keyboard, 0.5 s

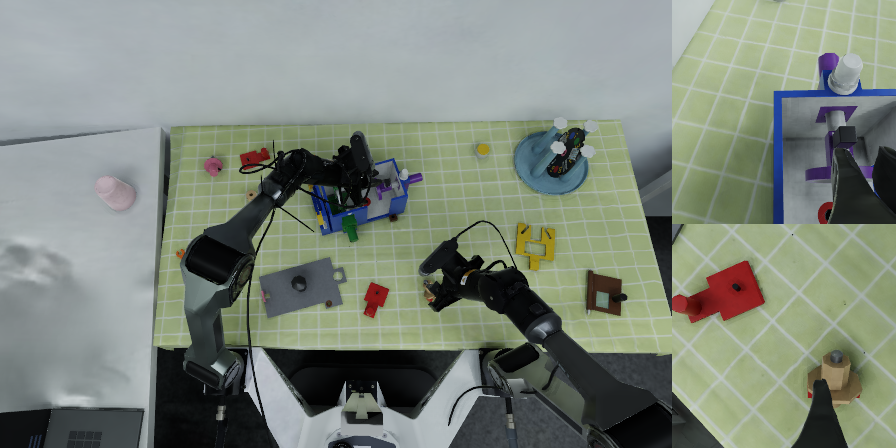R 172 894 181, -28 93 23, 71 4 70, 43. L 38 867 412, 72 67 18, 25 -1 -97, 17. Camera 999, -5 94 33, 100 6 0

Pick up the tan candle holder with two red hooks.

R> d2 f13 s8 k1 l3 L> x1
